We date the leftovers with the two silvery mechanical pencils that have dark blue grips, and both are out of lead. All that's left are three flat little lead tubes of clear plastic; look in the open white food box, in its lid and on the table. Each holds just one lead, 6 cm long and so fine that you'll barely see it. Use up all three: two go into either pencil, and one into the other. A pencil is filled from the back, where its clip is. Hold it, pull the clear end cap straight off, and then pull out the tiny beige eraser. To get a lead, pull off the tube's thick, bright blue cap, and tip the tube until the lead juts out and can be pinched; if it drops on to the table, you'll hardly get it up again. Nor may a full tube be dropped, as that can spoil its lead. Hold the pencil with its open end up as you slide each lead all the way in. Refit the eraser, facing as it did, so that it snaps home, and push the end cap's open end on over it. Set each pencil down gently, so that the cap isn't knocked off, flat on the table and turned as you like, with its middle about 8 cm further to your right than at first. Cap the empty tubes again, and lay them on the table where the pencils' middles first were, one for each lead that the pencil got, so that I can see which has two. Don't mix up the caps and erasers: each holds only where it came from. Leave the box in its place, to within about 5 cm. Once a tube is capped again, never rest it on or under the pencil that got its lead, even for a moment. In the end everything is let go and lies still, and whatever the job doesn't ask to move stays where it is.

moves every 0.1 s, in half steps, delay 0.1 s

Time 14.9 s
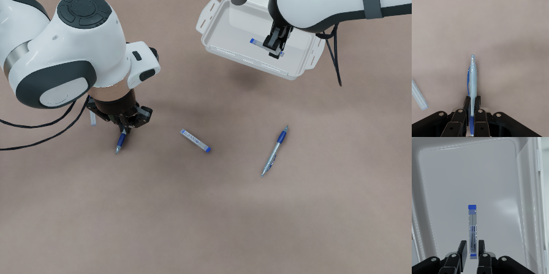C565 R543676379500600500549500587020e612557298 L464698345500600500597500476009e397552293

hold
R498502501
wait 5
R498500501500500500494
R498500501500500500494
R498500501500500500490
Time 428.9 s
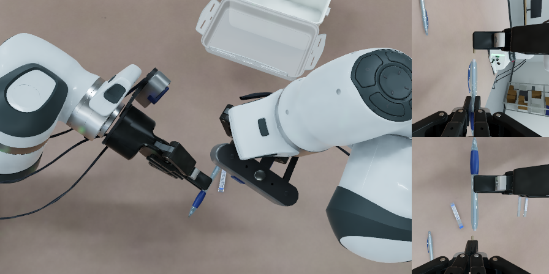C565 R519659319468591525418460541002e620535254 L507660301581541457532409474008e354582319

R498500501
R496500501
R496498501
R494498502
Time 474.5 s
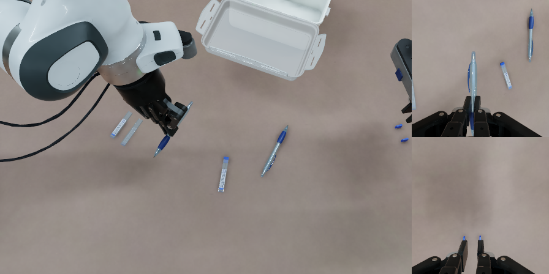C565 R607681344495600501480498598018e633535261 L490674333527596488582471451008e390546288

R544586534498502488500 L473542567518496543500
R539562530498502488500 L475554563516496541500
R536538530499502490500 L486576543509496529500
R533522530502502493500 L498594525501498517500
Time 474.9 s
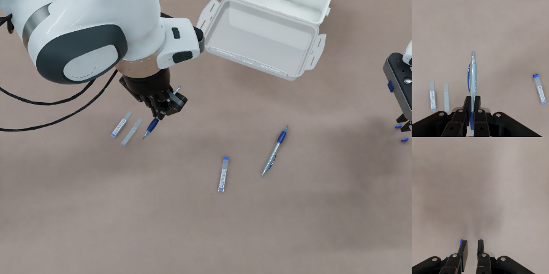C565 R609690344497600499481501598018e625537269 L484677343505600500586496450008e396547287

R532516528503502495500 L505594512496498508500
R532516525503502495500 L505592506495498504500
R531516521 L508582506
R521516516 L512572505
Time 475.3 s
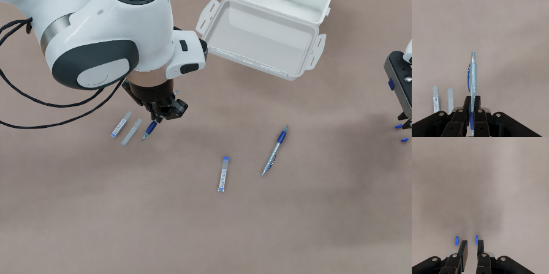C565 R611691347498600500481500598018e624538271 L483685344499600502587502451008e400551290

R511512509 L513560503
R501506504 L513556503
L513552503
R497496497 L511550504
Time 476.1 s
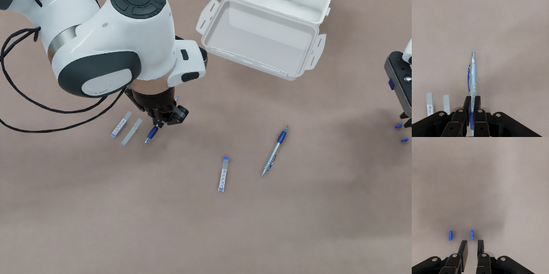C565 R613693348500600500481500598018e622539274 L483691345499600502587502451008e402554293

R499494496 L511548501
R499494496 L511546501
R499494496 L508544501
R499494496 L508542501
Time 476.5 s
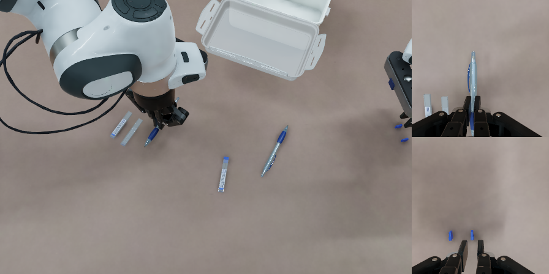C565 R613693348500600500481500598018e622539273 L483692345499600502587501451008e403555294

R499494496 L508540501
R499494496 L508540501
R500496494 L510538499
R502498493 L510536499
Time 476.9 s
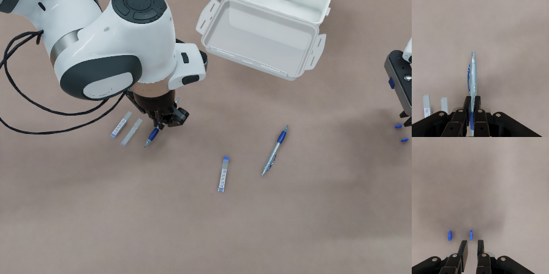C565 R613693349500600501481499598018e623539273 L483693345499600502587501451008e403556294

R502500493 L508526501
R503500495 L504514502
hold
hold
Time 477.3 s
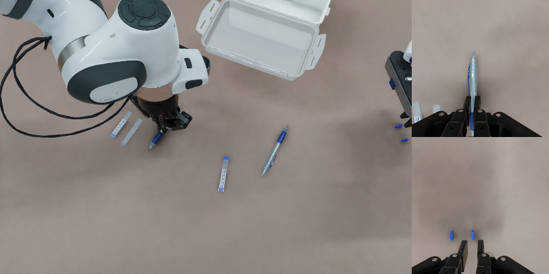C565 R613693348500600500481500598018e623539273 L484698345500600500587500451008e405559296

L496498498
L496498498
L496498498
L496498498
L496498498
L496498498
L496498498
L496498498
L496498498
L496498498
L496498498
L496498498
L496498498
L496498498
L496498498
R500510500 L495498497498500501518
R501520502 L495498497498500501518
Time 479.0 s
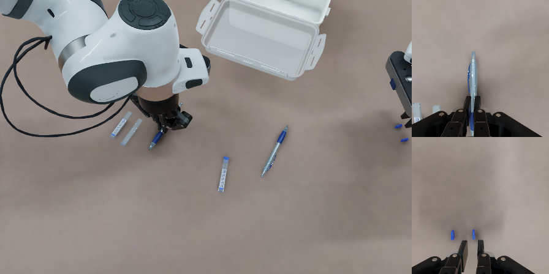C565 R613693348500600500481500598018e623539272 L485698345500600501587500451008e405559296

R501526502 L495476497498500501518
R501532502 L499452498499500498506
R501536502 L485426497
R503538503 L469408492
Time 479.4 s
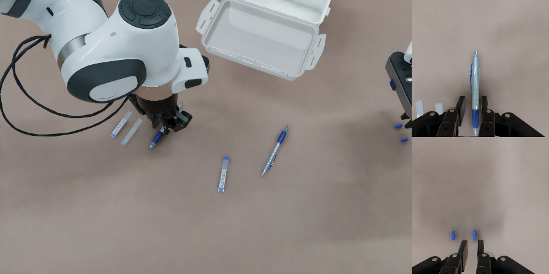C565 R613693347500600500482500598018e623539273 L484696346499600501587502451026e404557295

R504536507 L467420486
R505532509 L445442478
R505530509 L429466471
R503530510 L422482466
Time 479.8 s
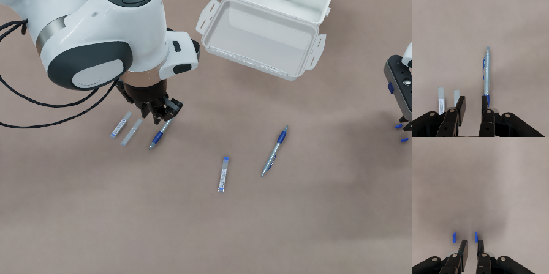C565 R613695347500600499482501598018e622539274 L478686346498600502588503452026e399551290

R503528510 L422488469496502495500
R503526510 L430488473498502494500
R503526510 L443486475499502493500
R503524510 L455484478499502493500
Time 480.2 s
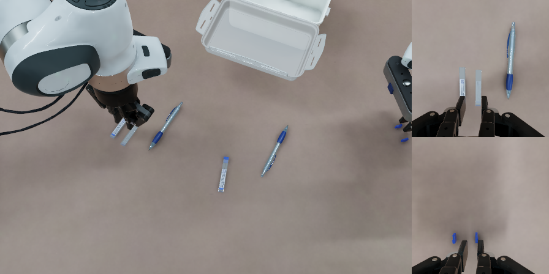C565 R613695347500600499482501598018e622540274 L465686342496600500587503452026e394546286

R503524510 L470484483501502492500
R503524510 L484492487501502492500
R504518507 L495498491501502492500
R501510507 L502504493499502493500
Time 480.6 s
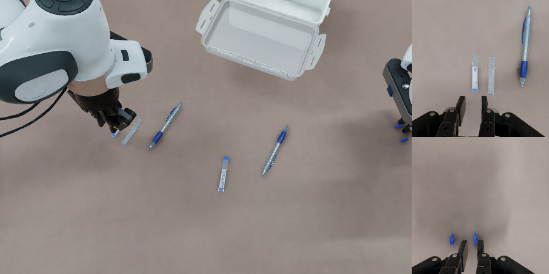C565 R614697347500600500481500598018e621541276 L458686340496600500587504452026e391543283

R498500510 L505506496499502493500
R500500500 L500500500500500500500
L500500500
L503498503
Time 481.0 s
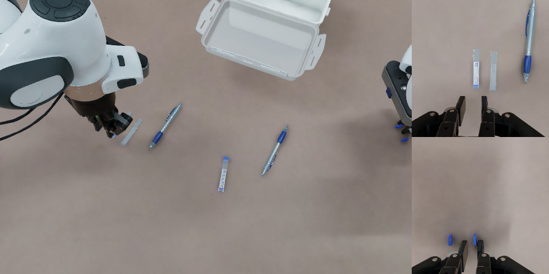C565 R614699347500600500481500598017e620541277 L456688339496600499587503452026e391543283

R500498500 L503496503
R500496497 L507496505
R500496497 L507494505
R498494501 L512498508503502495500
R497492503 L515502511502502490500
R497492503 L516504513504504489500
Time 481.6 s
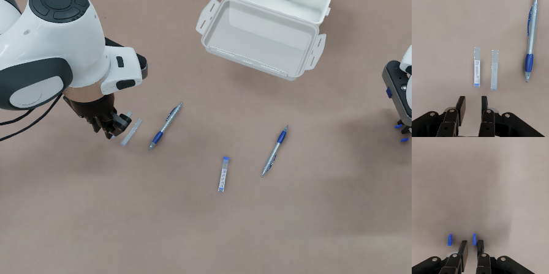C565 R614699347500600500481500598017e620541277 L456688338496600499587503452026e391543283

R497492503 L515504511502504490500
R497492503 L511504509501504492500
R497492503 L511502509500502494500
R498492501 L511502509500502494500
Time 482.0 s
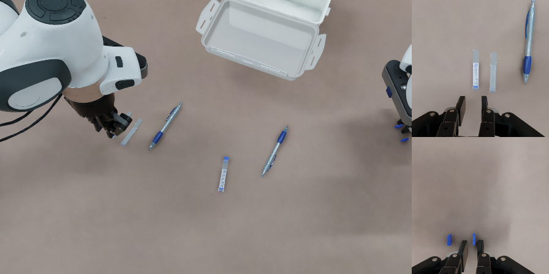C565 R614698348500600500481500598017e620541277 L456688339497600500587502451026e391543283

R497494500 L512502508500502494500
R499494498 L511502507500502494500
R499496496 L507504505
R499496496 L506504500
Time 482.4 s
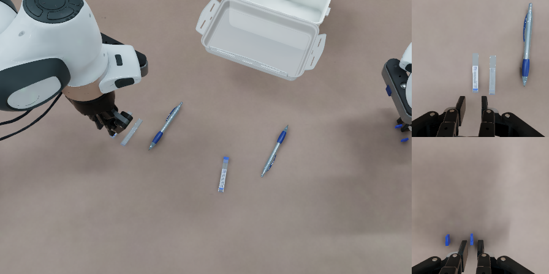C565 R614698348500600501481499598017e620541277 L457688340499600501587501451026e391543283

R499496496 L503506497
R500496497 L505504496
R500494497 L505502496
R500494497 L505498496
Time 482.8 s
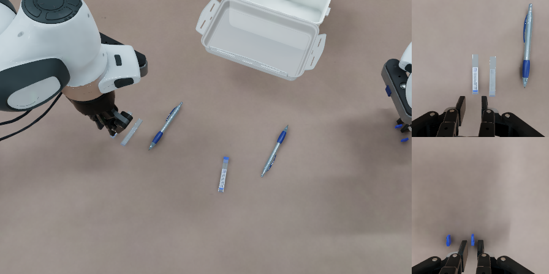C565 R614698348500600500481500598017e620541277 L457689340500600501587501450026e391544284

R502494499 L503498497
R499494498 L504496499
R499496498
R499496498
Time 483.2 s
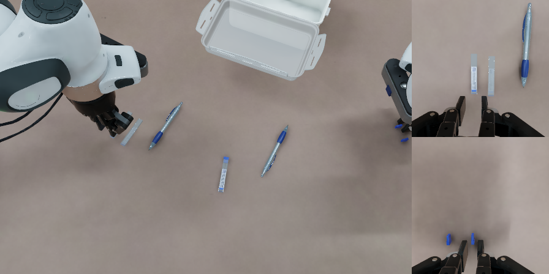C565 R614698348500600500481500598017e620541277 L458689340500600501587500451026e391544284

hold
hold
hold
hold
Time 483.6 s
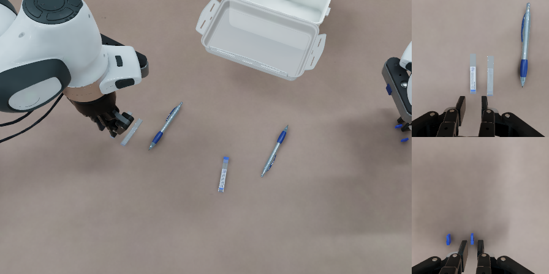C565 R614697348500600500481500598017e620541277 L458689340501600501587500451026e391544284

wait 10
L498510504
L501518510
L503528516
L505536522498502501500
L508542525
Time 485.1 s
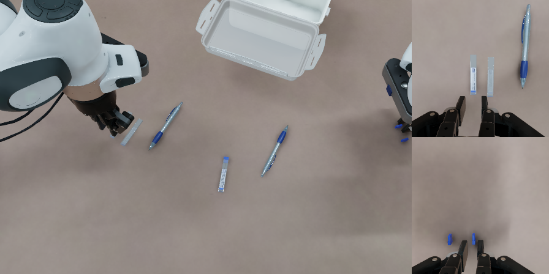C565 R614698348500600500481500598017e620541277 L458689340501600500587500451026e391544284

L508544525
L507540523
L505536519
L504534515
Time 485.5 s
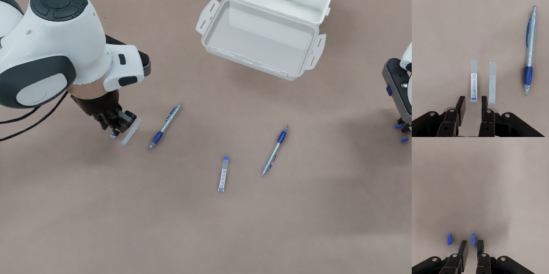C565 R614698348500600500481500598017e620541277 L458693342501600499587499451026e392547288

L505530512
L506528510
L506526510
L508524509
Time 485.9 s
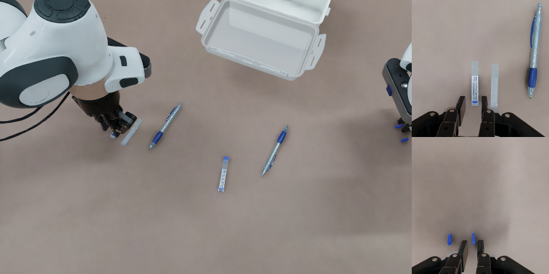C565 R614698348500600500481500598017e620541277 L458695342500600498587499451026e392548290

L508522509
L509520511
L507520512
L507520512
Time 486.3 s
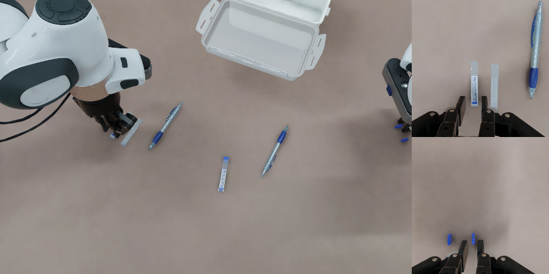C565 R614698348500600500481500598017e620541277 L458696342500600498587499450026e392548291

L506520508
L505516503
L504510502
L503504503
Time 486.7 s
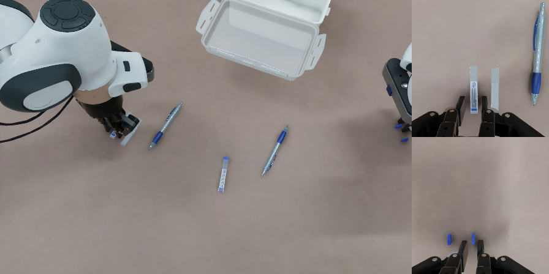C565 R614698348500600500481500598017e620541277 L459698343500600499586500449026e394550292

hold
hold
hold
hold
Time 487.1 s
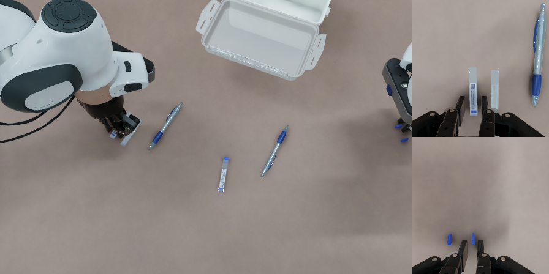C565 R614698348500600500481500598017e620541277 L459699344500600500586500450026e394550292

L500500500500500500487
L500500500500500500487
L500500500500500500484
L499500498500500500495
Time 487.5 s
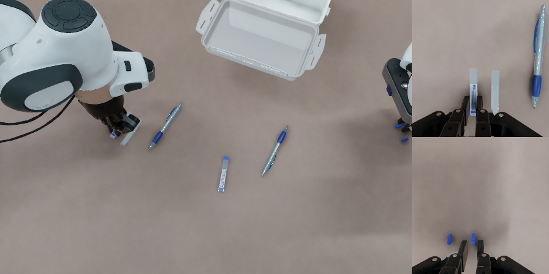C565 R614698348500600500481500598017e620541277 L459699344500600500587500450013e394550292

hold
hold
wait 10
R500500500499500498491 L499474498
R500500500499500498491 L499448498
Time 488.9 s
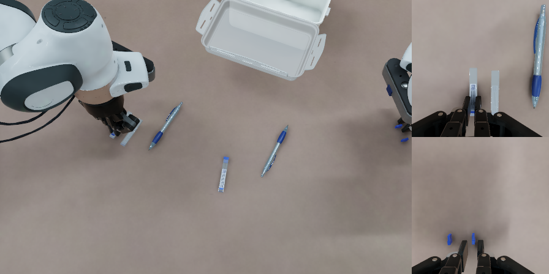C565 R614698348500600500481500598017e620541277 L459699344500600500587500450010e394550292

R500500500499500498485 L506420492497500497500
R500500500499500498494 L513394484494500492500
R501500502499502498495 L509394479492502491500
R500476500 L519408463487504482500
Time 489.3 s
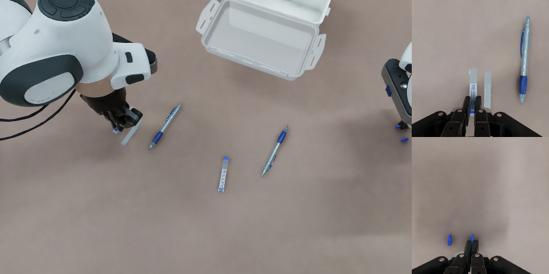C565 R614698348500600500480500598004e620541276 L462691344503600500587497451010e392547289

R500454500 L529426447482504473500
R496450498 L523450447484504477500
R472436495504500502497 L526462447484504474500
R453430490510498499497 L533464449484504472500
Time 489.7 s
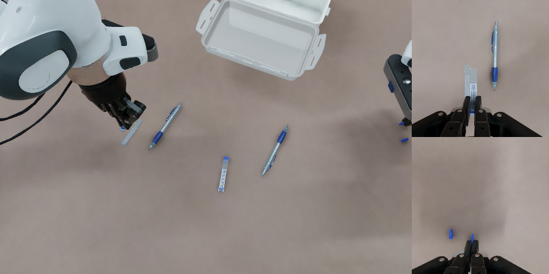C565 R614693348502600500480500598004e623539273 L468682339514599493586484451010e388543284

R443434482513498500497 L538464452484504469500
R430438475514498498497 L538464455487504469500
R423444473517496499497 L538462455487502469500
R418448475519496497497 L542462454486502468500
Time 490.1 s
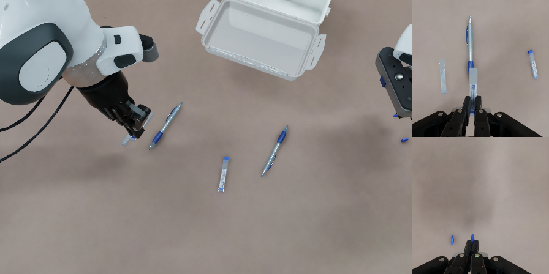C565 R606684348504600508478494597004e628536265 L475678332529594484582467453010e386542283

R438462479514498498497 L529470466491502476500
R435464482514498498497 L531472466491504476500
R433462486517496496497 L539472465488504473500
R422456485520496496497 L548468457486504468500
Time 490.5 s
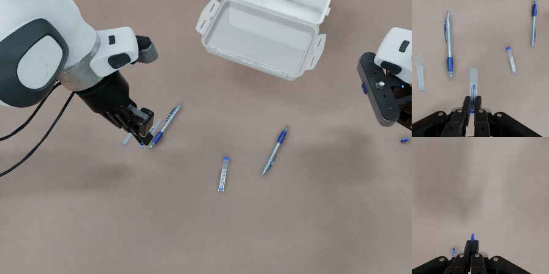C565 R596679345506598516475486596004e631534260 L479675327539590479578455455010e383542283

R437464487516498497497 L540474467488504473500
R435462484516496497497 L543474467487502472500
R434460487515494496497 L548472464487502469500
R423454486519492495497 L557468460485502463500
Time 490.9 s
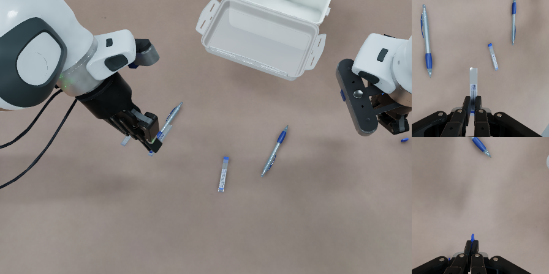C565 R586674343507596525472478593004e632534256 L484672322548583474572445458010e381542285

R440462491515494496497 L545474467488502471500
R434460493513492497497 L547472469487502469500
R428460498513488497497 L551468468484502466500
R416456500515486496497 L559462461483502462500
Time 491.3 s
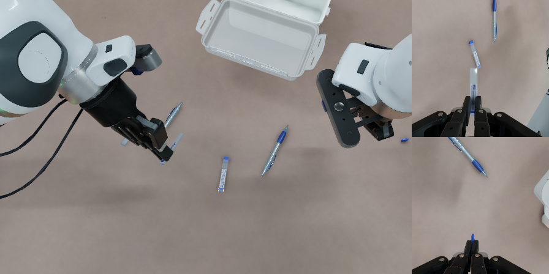C565 R576669340507594533467471590004e632533253 L490670317557576468565435461010e378545289

R433466501512490495497 L549466472489500468500
R426468499510484499497 L552462469487500466500
R421470499508478501497 L557458465485500463500
R416470500508474501497 L560454463483500462500
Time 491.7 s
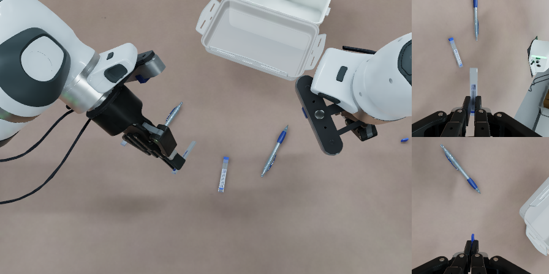C565 R566665339504592538460467585004e632533252 L496668312565566463556425465010e374549296

R405472499504464505497 L572448455480500454500
R401478500501456507497 L579442452477498448500
R422486503500466506497 L568446466481498456500
R422494503495464507497 L551450486486496465500
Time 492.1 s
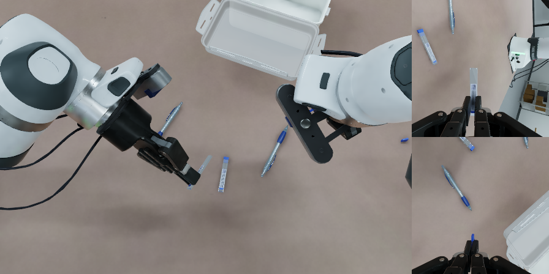C565 R555660338496591541447463576004e631533251 L503665303574553457544415471010e370557304

R416498503491460508497 L535454504492496475500
R403500503491454511497 L523456512497496481500
R397502505491452511497 L516458513498496486500
R396506507491450511497 L513462510501496489500
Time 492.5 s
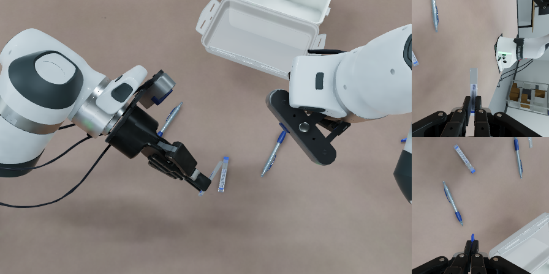C565 R546657336483591537434462564004e630534252 L507664302578544455537410476010e367565311

R394508508492450509497 L512462508501496489500
R396512491494458508497 L509470508501498492500
R401514476497470505497 L505482506500498494500
R412516467497478503497 L503494503
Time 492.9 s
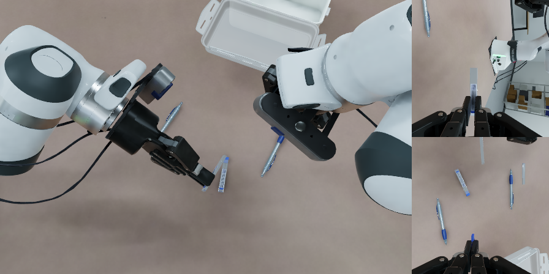C565 R534656333471592527422461549004e627534254 L508660303580542457534409476010e366565311

R426518465497488503497
R439516468498494501497
R448516473
R455516478
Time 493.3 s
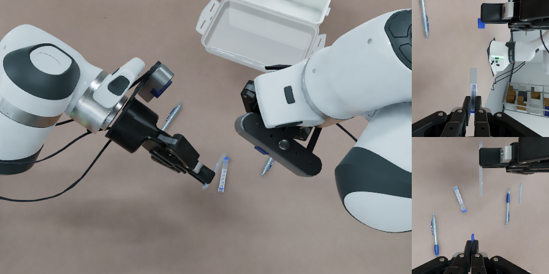C565 R526656326468592524419460543004e624534254 L508659303580541457533409476010e365565311

R460516484
R464516488
R467516491
R467516491
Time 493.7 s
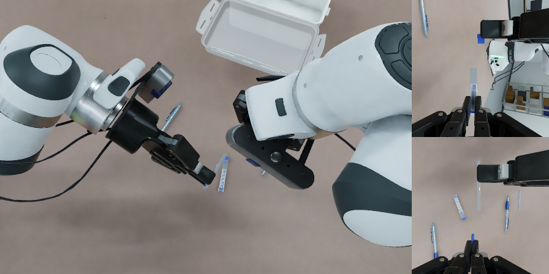C565 R523656322468592524419460543004e624534253 L508659303581540457533409476010e365565311

R467516491
R469516492
R471516496
R474516501
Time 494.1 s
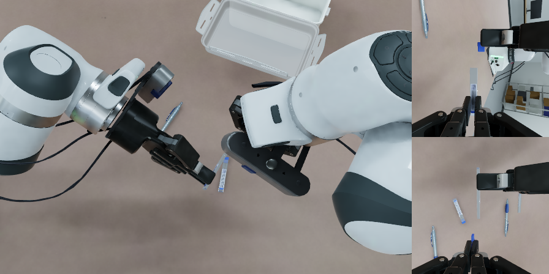C565 R522657320468592524419460543004e624534253 L508659303581540457533409476010e365565311

R477516504
R477516507
R477516507
R477516507
R480516507
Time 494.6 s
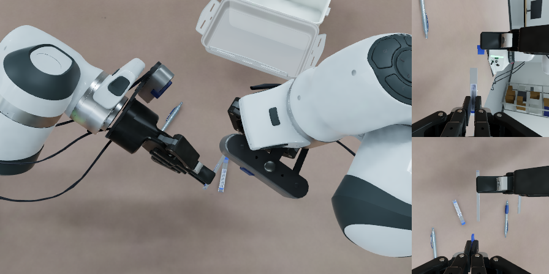C565 R521657320468592524419460543004e623535253 L508659303581540457533409476010e365565311

R482512507
R489506509
R496500508
R502496506
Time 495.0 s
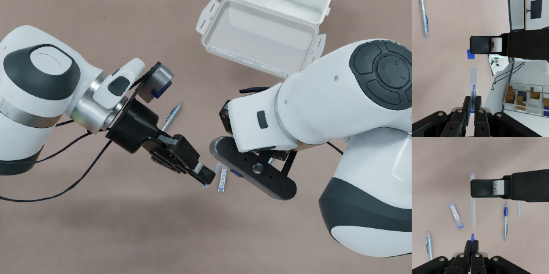C565 R518659320468592524419460543004e620535254 L508659303581540457533409476010e365565311

R506494500
R506494498
R506496495
R506496495
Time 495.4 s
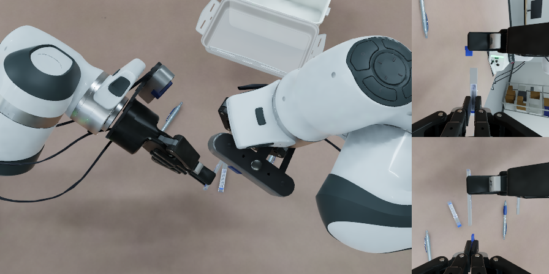C565 R518659321468592524419460543004e619535255 L508659303581541457533409476010e365565311

R506496495
R506496495
R506496495
R506496495
R506496495
R506496495
R507498496
R507498496
R506500498
hold
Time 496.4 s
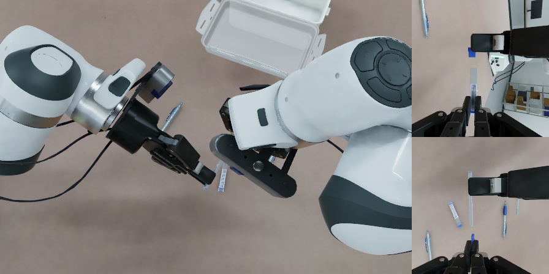C565 R518659321468592524419460543004e620535254 L509659303581541457533409476010e365565311

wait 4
R497500500
R495500497500498500497
R493500495
R494500492
R492502491500496500497
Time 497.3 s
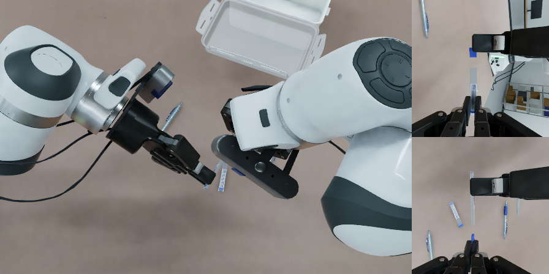C565 R519659320468592524419460543004e620535254 L509659303581541457533409476010e365565311

R491502489
R491502489
R491502489
R492502491
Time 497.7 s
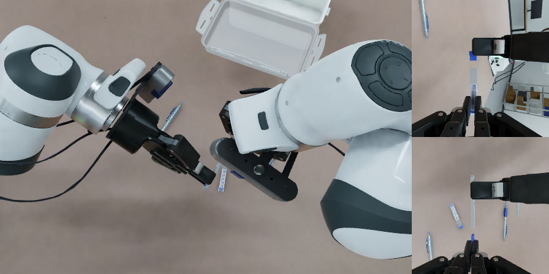C565 R518659319468592524419460543004e620535254 L509659303581541457533409476010e365565311

R492502494
R493502495
R495502497
R495502497
R495502497
R495502497
R495502497
R496502498
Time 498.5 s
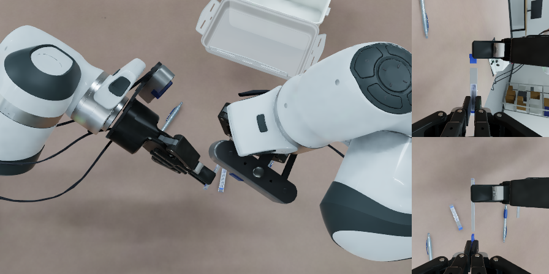C565 R518659318467592524418460542004e620535254 L509659303581541457533409476010e365565311

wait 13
R497500500
R496500498500498500497
R496500498
R496500498 L500500497
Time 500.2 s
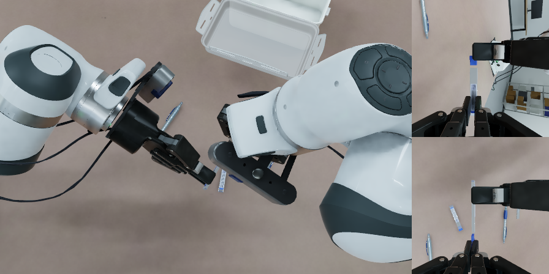C565 R517659318467592524418460542004e620535254 L508659303580541457533409476010e365565311

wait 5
R497500500
hold
R496500498
R495500497
R495500497
R495500497
R496500495498498501497
R496500495
R495500494
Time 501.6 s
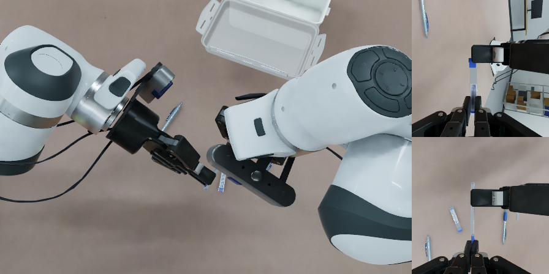C565 R517659317467592523418460541004e620535254 L509659303580541457533409476010e365565311

R495500494
R496500495
R496500495
R497500497
R497500497
R497500497
